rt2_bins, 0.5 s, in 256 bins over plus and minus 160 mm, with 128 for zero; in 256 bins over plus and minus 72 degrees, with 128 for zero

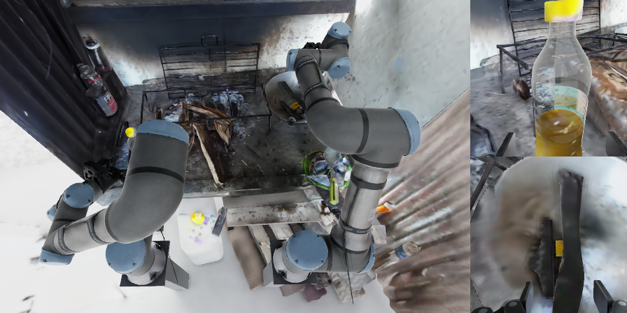R 750 -405 212, 19 12 -97, 55 -84 1, 62. L 365 374 157, 86 -40 -31, -43 -90 -6, 87. Camera -157 -43 1016, 53 -2 -85, -1 -100 1

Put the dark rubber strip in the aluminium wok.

0 129 128 128 128 128 128 75 128 128 128 128 128 128 1
